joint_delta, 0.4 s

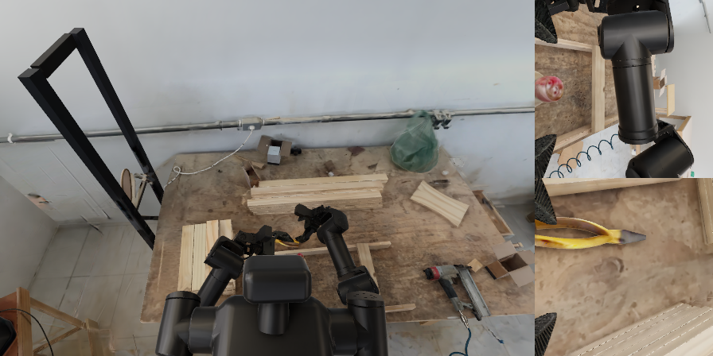R joints -32 -14 21 -67 36 19 74, 540 -131 53, 14 48 -87, 98 -19 5, 95. L joints -7 15 -28 -131 -11 47 -70, 320 -110 271, 0 -91 -41, -100 0 0, 95. Camera -126 15 1308, 63 0 -78, 1 -100 1

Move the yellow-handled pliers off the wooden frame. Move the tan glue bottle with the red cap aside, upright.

R497510519488522537518465 L504501497512499483505477
